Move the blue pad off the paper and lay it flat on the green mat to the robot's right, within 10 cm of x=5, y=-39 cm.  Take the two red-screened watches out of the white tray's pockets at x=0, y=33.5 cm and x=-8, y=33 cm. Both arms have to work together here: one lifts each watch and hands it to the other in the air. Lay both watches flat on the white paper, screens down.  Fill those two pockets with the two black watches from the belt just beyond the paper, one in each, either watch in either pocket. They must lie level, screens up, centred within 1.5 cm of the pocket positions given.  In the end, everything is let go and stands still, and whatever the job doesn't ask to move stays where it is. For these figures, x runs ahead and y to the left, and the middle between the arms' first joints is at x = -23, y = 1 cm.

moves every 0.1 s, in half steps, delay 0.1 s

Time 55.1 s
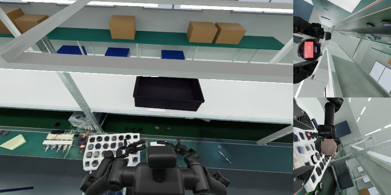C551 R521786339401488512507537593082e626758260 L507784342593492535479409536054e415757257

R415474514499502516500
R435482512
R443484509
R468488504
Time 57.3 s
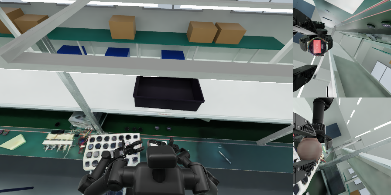C551 R512787342401493516512539592056e620762263 L499786337595494530484407533073e412754258

R546572507496508425490 L431526479539536535500
R541574512497508421490 L433528480548542540500
R540570515499506421490e522478543 L431526483553544541500e453448554
R540568517497506421490e489508559 L437522480553546543500e439420544
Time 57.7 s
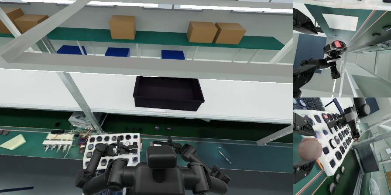C551 R522805344415548521537529588056e629755269 L486793331599515503515401503073e405747266

R537564521497508421490 L439528467551550545500
R533562522499506423490 L444528464549550544500
R520564519500504437490 L442530462549550544500
R509562517499504451490 L440530463549550542500
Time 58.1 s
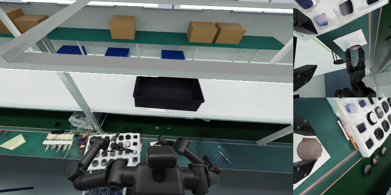C551 R530820347453585523553506585056e621760281 L472800325585550483539418458073e396732270

R506556509499504472490 L439532461547550542500
R496542503498500492490 L441532458547550542500
R502526502e510490508 L443530458547550542500
R506512501 L445530458547548542500
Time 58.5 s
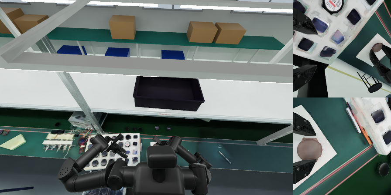C551 R531829348464591522554501584056e612764288 L458808319556580480538454420073e392720264

R505502505 L447530457546548540500
R503502504 L447530455546548540500
L455524458537540532500
Re510488512 L468520459525530526500
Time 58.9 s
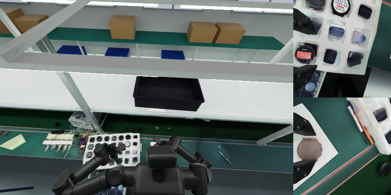C551 R531829348464591523554500584056e613763289 L446813314526596498516493401073e393715251

Re513486516 L481512475513516514500
R507500505 L499504482503506504500
hold
hold
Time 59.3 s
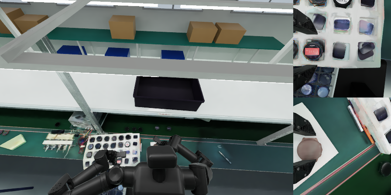C551 R531830348464591523554500584056e614762290 L444815311520598502509500400073e394711245

hold
hold
hold
hold
